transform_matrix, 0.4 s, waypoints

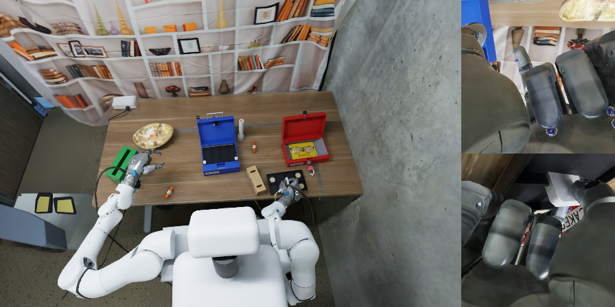R 373 -349 28, 65 4 -76, -4 100 1, 7, tips -49 -152 231, -50 -166 230, -27 -142 136, -6 -143 132, 16 -145 129. L 471 303 194, 35 -61 -71, 93 31 19, 35, tips -50 146 227, -49 192 228, -21 153 127, 0 156 123, 20 157 118. Camera -143 -14 1345, 47 -3 -88, -8 -100 -1
right matrix: -0.757 -0.042 0.653 0.373 -0.025 0.999 0.035 -0.349 -0.653 0.010 -0.757 0.028; gripper: 0.007; thumb: -0.049 -0.152 0.231; index: -0.050 -0.166 0.230; middle: -0.027 -0.142 0.136; ring: -0.006 -0.143 0.132; little: 0.016 -0.145 0.129
left matrix: -0.109 0.931 0.348 0.471 0.727 0.313 -0.612 0.303 -0.678 0.186 -0.711 0.194; gripper: 0.035; thumb: -0.050 0.146 0.227; index: -0.049 0.192 0.228; middle: -0.021 0.153 0.127; ring: 0.000 0.156 0.123; little: 0.020 0.157 0.118

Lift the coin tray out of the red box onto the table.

right matrix: -0.753 -0.038 0.657 0.374 -0.027 0.999 0.027 -0.351 -0.658 0.002 -0.753 0.026; gripper: 0.000; middle: -0.027 -0.142 0.137
left matrix: -0.169 0.930 0.326 0.457 0.685 0.348 -0.640 0.307 -0.709 0.115 -0.696 0.185; gripper: 0.038; thumb: -0.050 0.147 0.227; index: -0.049 0.191 0.228
